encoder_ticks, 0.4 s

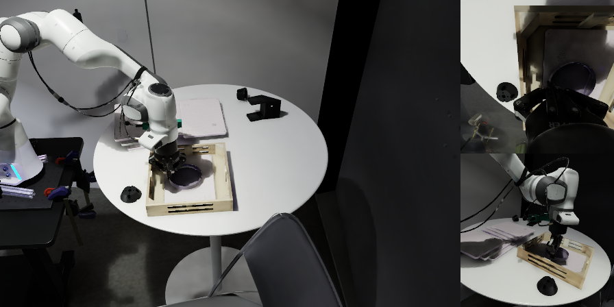R joints 10 28 -29 -105 16 129 58, 616 -178 39, -1 -2 -100, 99 12 -1, 3. Camera 828 -1202 1006, 0 76 -65, 100 0 0
2163,2372,1723,857,2231,3510,2705,3

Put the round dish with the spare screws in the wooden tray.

2154,2379,1728,859,2246,3518,2711,0
